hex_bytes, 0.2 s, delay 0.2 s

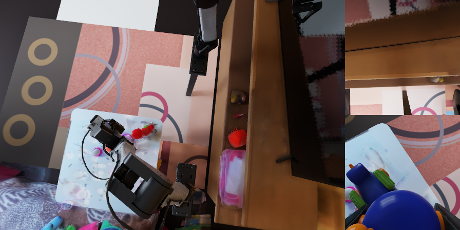R -300 824 78, -53 75 39, 61 1 79, 61. L 408 499 433, 45 89 -9, -14 -3 -99, 98. Camera 1091, 0 99 17, 100 0 0

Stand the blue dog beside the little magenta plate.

84E6EC8E1852816796CD5800800800800800800000
